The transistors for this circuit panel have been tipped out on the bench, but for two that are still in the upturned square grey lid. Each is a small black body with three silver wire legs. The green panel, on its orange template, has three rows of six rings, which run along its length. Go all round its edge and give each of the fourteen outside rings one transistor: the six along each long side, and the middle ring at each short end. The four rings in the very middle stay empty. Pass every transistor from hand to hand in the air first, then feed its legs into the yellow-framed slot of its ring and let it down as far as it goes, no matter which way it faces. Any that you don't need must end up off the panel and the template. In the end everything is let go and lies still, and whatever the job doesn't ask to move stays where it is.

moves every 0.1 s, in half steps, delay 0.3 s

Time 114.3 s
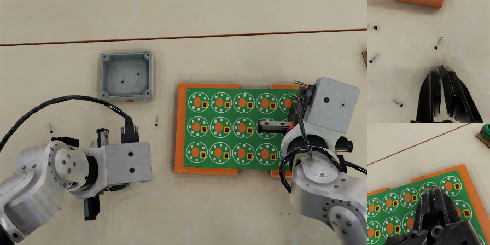C575 R526664303503564577600501496001e547641232 L464672277534594504512501401003e426614241

hold
hold
hold
R500504500 L502482500506512500500
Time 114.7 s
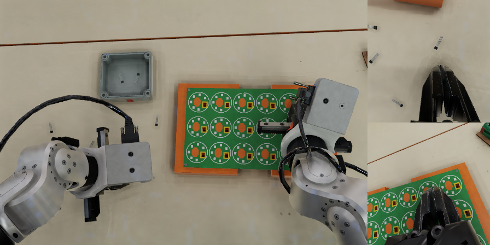C575 R526665303503564577600501496001e547641232 L464672277534594504512501401002e425613241

R500508500 L504462502512524503500
R500510500 L510454500518536503500
R500508500 L512460501520542503500
R500506502 L514468501520544503500
L516468503520544505500
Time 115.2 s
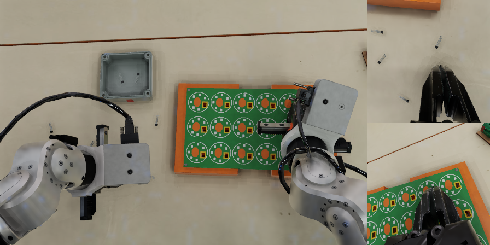C575 R526666303503564577600501496001e547641232 L464668278533594507501507400002e425611241

R500502500500500500508 L518470503522544505500
R500500500500500500508 L516470505522544507500
R500500500500500500506 L518472505522544507500
L520472505522544507500
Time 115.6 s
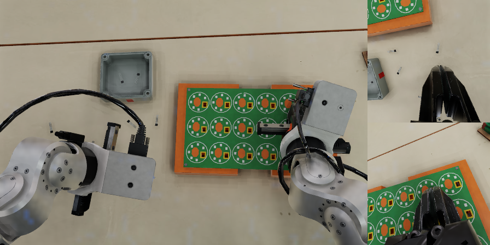C575 R526667303503564577600501496002e547642232 L467663279533594509478517404002e424608240

R494474498502490506500 L520474505520544507500
R486450493503478512500 L520474507520544507500
R472438489503468520500 L522476507520542509500
R463440486501464526500 L522478507522542509500
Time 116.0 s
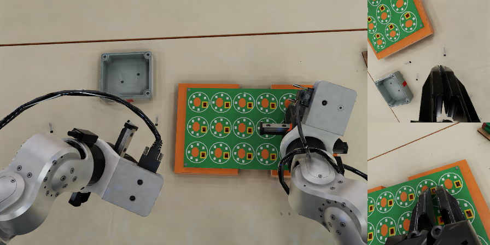C575 R526667303502564577600501497008e549641232 L471657280533593513450529418002e424606241

R461448484497466530500 L522480507522542509500
R459452482493466530500 L524480507522544509500
R457456480491466530500 L524480509520544509500
R459458480487466529500 L522482509520542511500
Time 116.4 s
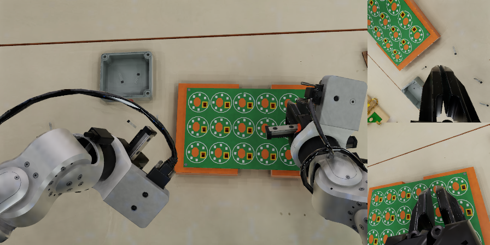C575 R522657301480563575598513515008e553638233 L475653281532593517430536439002e426604243

R461464478483468527500 L522484509520542511500e513506515
R459466478481468527500 L522484509522540511500e515506515
R455470478479466525500 L524480511522540509500
R457470478477466525500 L522480511522540511500
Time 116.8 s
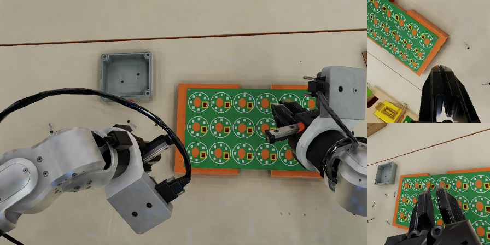C575 R515650297456562565590530532008e555634236 L479650283532593519414537464002e428604246

R455474476475466521500 L524482511522542511500
R453476472473466519500e502456536 L522484511522542511500
R451478474473466515500e498452538 L518488509520540511500
R453482476475468513500 L516492507518536511500
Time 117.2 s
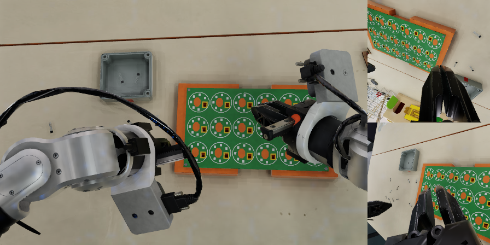C575 R509645295438562549579544543008e555629242 L483648284531592522407535489002e430604248

R463488482481476511500 L510494504514526509500
R471494485486480507500 L510494504512524509500
R474494489490482508500 L510494504512522507500
R474492493492482508500e495468518 L510494504510520506500
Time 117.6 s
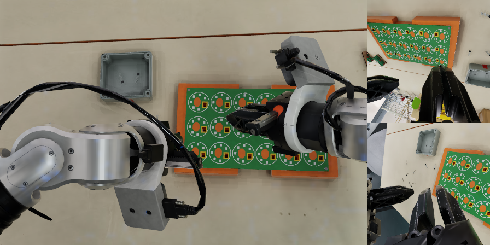C575 R500641290425562525564558550008e554622248 L487646285531591526405528517002e433603251

R480492495492484506500e499466514 L506494502508516504500
R486492497496490506500 L506494502506512502500
R484496497495490512500 L508494502510520506500
R484492501497488518500 L512492505516528509500
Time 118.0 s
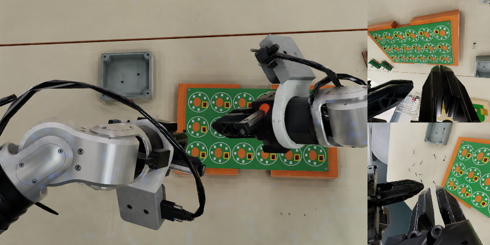C575 R497641288422561513557562553008e552618251 L488646286531591528407522530002e435602252

R488492503499492514500 L510492504514524509500
R490492506501494512500 L506494504512522509500
R488490503501494514500 L508494504512522507500
R492492504500496510500 L506494504512520507500
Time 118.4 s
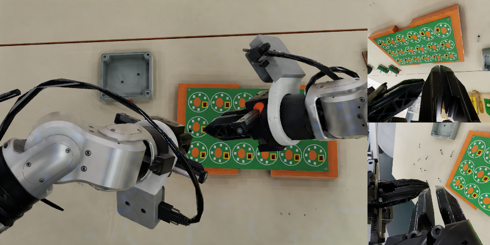C575 R495642287417556506550567555008e552616252 L489646286530590530411515544002e436602253

R494488506502498506500e502486504 L506492504510516504500
R496486506e502486504 L506492504506510502500
R494484504 L506492502
R494484502 L504492502
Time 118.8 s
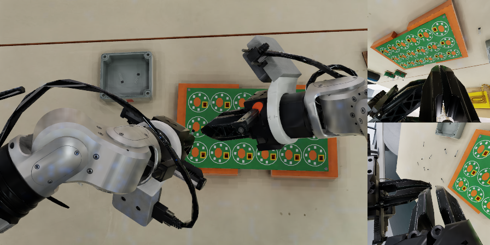C575 R494643287415553503546569556008e551616252 L490646286530590531416509554002e437602254

R494484504 L504492502
R496484504 L504492502
R496484504 L504492502
R496484504 L504492502
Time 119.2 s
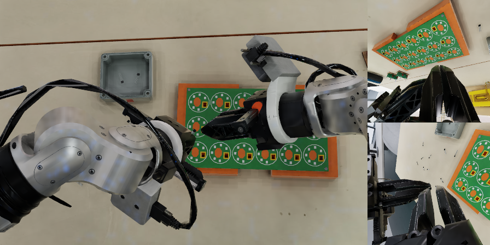C575 R494643287415553503545569556008e552615252 L490646286530590531418508556002e438601254

R496484504 L504492502
R496484504 L504494502
R496484504 L502496502
R496486504
R498490504
R500496502
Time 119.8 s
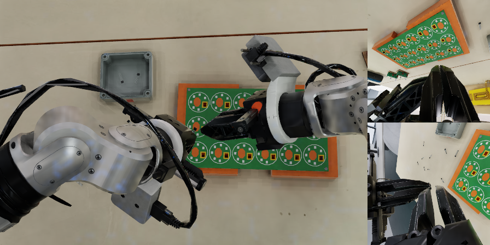C575 R494642287415552503545570556008e552615253 L490645287530590532418508556002e438601254

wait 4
R494500502
R490504502
R486506501
R486506501
R486508499
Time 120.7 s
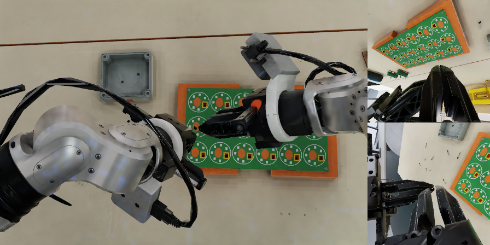C575 R493641288414551504544570556008e551615253 L490645287530590532418508556002e438601254

R492506500
R496504498
R500504498
R500504498
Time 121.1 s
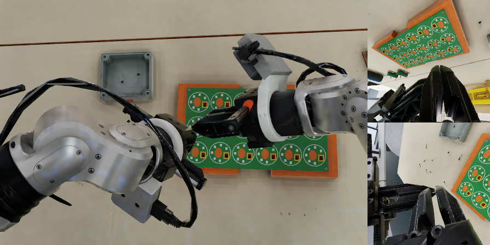C575 R491642288414551504544570557008e550616253 L490645287530590532418508556002e438601254

R500504498
R500504498
R500504498
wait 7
R498502498500500502495
R498500500500500502495
hold
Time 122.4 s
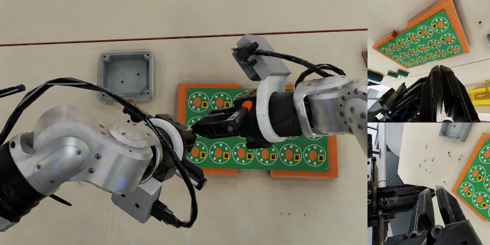C575 R491642288414551504544570556008e550616253 L490645287531590532418508556002e438601254

hold
hold
hold
hold
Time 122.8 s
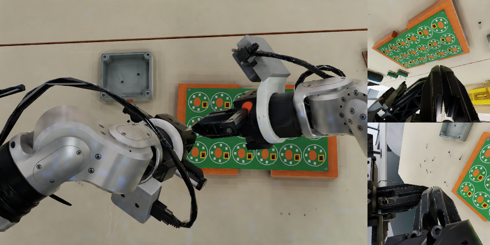C575 R491642288414550504543571556001e550616253 L490645287530590532418508556002e438601254

hold
hold
hold
L500500500500500500513
L500500500500500500513
L500500500500500500509
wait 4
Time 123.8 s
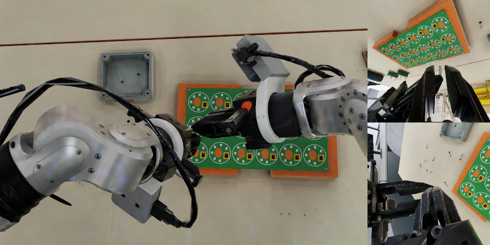C575 R490642288414550504543571556001e550616253 L490645287531590532418508556014e438601254

R510498500503510486500 L474496495491506512500
R520496503503520472500 L450490492481510525500
R524492499505524480500 L426502491477512529500
R528496501509524488500 L412520488477510527500
R528498505512524495500 L410528492481510523500
R526496511516524495500 L410528498485508521500
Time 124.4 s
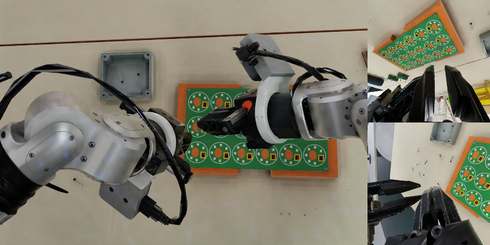C575 R493643289422561514558562553001e552617251 L485642286524594524420505560014e438598254

R525500513518524497500 L412530502485508521500
R525502513518524495500 L412528504487506519500e488500491
R525504515518524493500 L408532506489506522500
R525506515518524491500e497538474 L406538506489506524500
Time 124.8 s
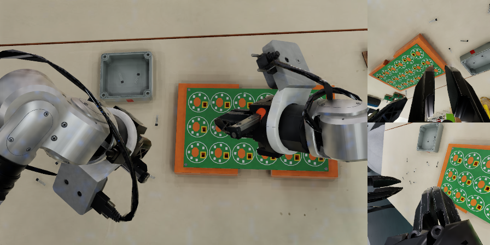C575 R499644291428563530569555548001e555622247 L471647285515598511424505565014e437598254

R527508515518524491500e493540474 L412542506489508524500
R531510517519524487500 L414546504487508523500
R533512518519524483500 L414554500485508521500
R525512515517524485500 L410558498483506521500
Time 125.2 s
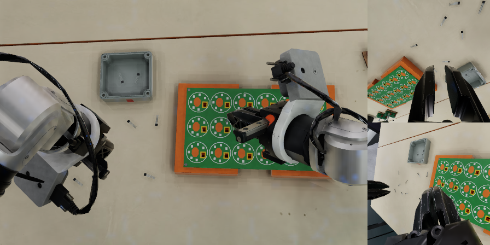C575 R502646293437562546577548542001e557627242 L458652285507600503426503567014e436597253

R529518517517528481500 L418564496481508523500
R533522520519530477500 L424562499481510525500
R524518511513522483500 L442540501487506519500
R522520511511522480500 L452530500493500516500
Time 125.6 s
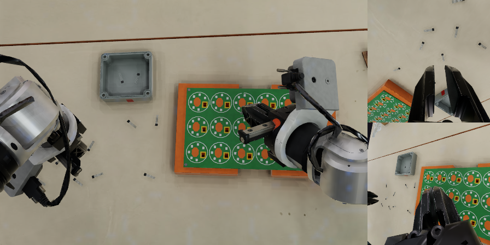C575 R508649297451562561587535534001e556631239 L447661286498600494430503571014e439594254

R525526513509528476500 L462528498497498512500
R529534513507532472500 L472522499498500510500
R528532511505530474500 L476508503500500510500e516496507
R524528509503524478500 L476502501500500510500e516488507
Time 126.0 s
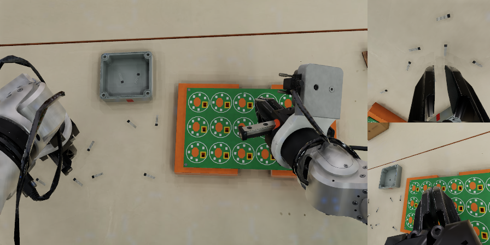C575 R512652300470562573595521521001e554634237 L443668286493599488432504574014e443597257

R520528505501522482500 L476500497500498508500
R514526503499518484500 L474502497500496508500
R510522500497516488500 L478500499500498506500
R508518500496510490500 L478498499500498508500
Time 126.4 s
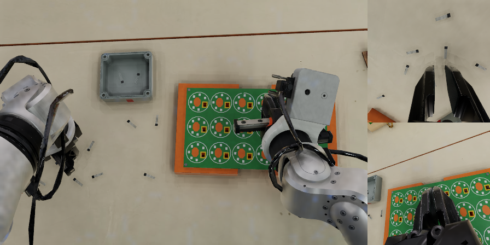C575 R516656303490562578599509506001e550637237 L442670286491599487433503574014e445597258

R506516500498508494500 L478498499500498508500
R504518498500506494500 L478498499500498508500
R502518498500504496500 L478498499502498508500
R502516496 L478498499502498508500
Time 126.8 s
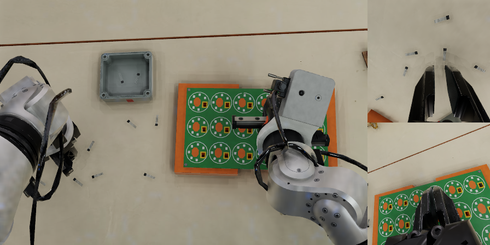C575 R517659304499564577600504498001e547638238 L442670286491599488433504574014e445597258

R500512496 L478498499500498508500
R498510494 L480498501500498506500
R498508494 L478498501500498508500
R498508494 L478500499500498508500
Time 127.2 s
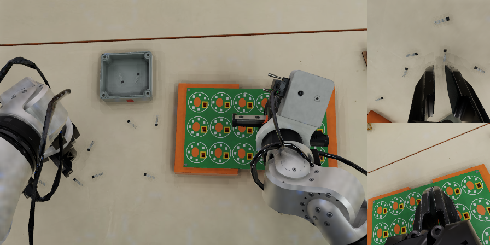C575 R518660304502563577600502496001e547638238 L442670286491599488433503574014e445597258

R498508494 L478500499500498508500
R498508494 L478500499500498508500
R498508494 L478500499500498508500
R498508494 L478500499500498508500
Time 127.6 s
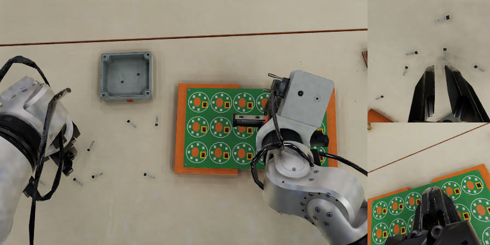C575 R518660304502563577600502496001e547638238 L442669286492599488433503574014e445597258

R498504496 L478500497500500508500
R498502498 L478500497500500508500
L478500497500500508500
L478500499500498508500
L478500499500498508500
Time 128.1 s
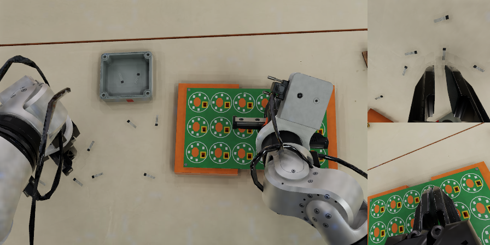C575 R518662304502564577600501496001e547638237 L442670286492599488433504574014e445597258

L482498501500498506500
L484500499
L484500499500500506500
L484500499500500506500
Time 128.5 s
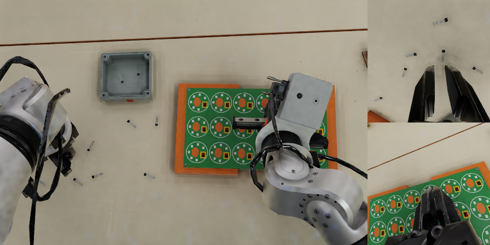C575 R518662304502564577600501496001e547638237 L442670286491599488433503574014e445597258

L484500499500500506500
R500504498 L478504499500500506500
R500506498500500498500 L474506499500500506500
R500508498 L470508499500500506500
R500506500 L470504499502500506500
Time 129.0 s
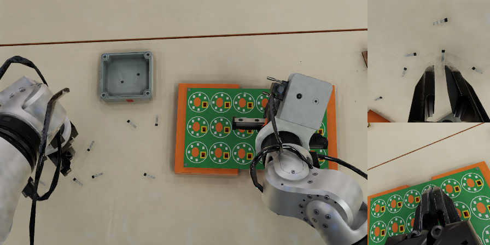C575 R518662303502564577600502496001e547639237 L442670286491599488433503574014e445597258

R500508500 L476506499502500506500
R502508500 L480506497500500506500
R502508500 L484510497498500506500
R504504500 L486512499500500506500
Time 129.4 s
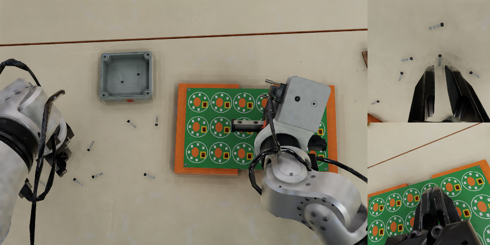C575 R517662303502563577600501497001e547639237 L440671286491599488433503574014e444598258

R504504500 L484508499500500506500
L486504501500500506500
L488502501
L486502499500500506500
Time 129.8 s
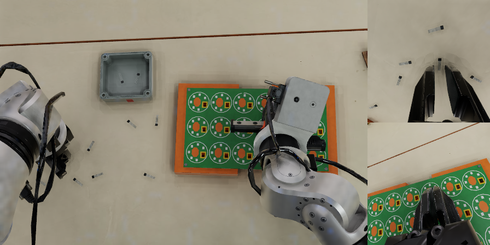C575 R517663303502563577600501497001e547639236 L439672285491599488433503574014e444599258

L486500497
L486500497
L486500497
L486500497
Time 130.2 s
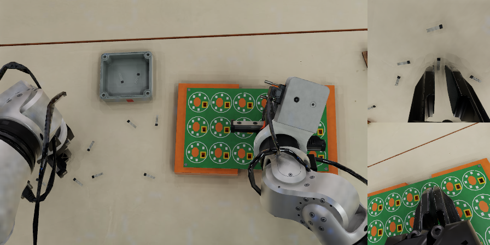C575 R517663303502564577600501496001e547639236 L439672286491599488433503574014e445599258

L486500497
L486500497
L486500497
L486500497
L486500497
L490500500
L494502500
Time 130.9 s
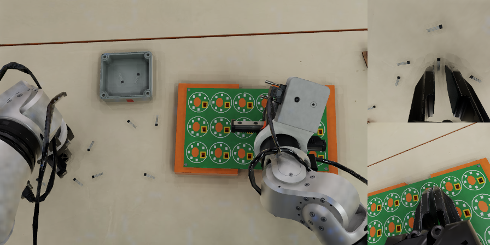C575 R518664303502564577600501496001e547639236 L439672286490599488433502574014e445599258

L494500500
hold
L496500500
hold
